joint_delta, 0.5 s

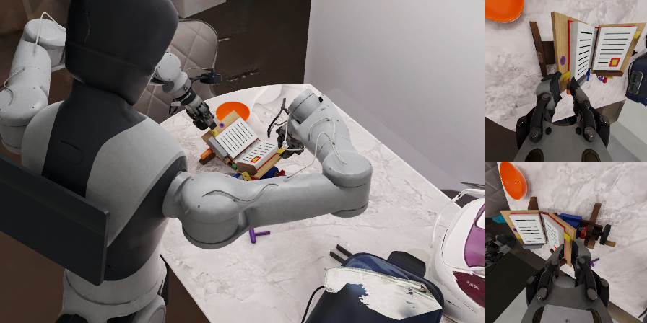R joints 8 -43 -13 -87 45 37 40, 506 -158 178, 23 38 -89, -16 -89 -42, 14. L joints -8 -52 20 -87 -36 15 -35, 493 83 170, 22 -48 -85, -28 -86 41, 15. Camera -613 -669 1398, 60 35 -72, 50 -87 0

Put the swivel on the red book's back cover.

R508556524435554586459519 L452532488463487522460499
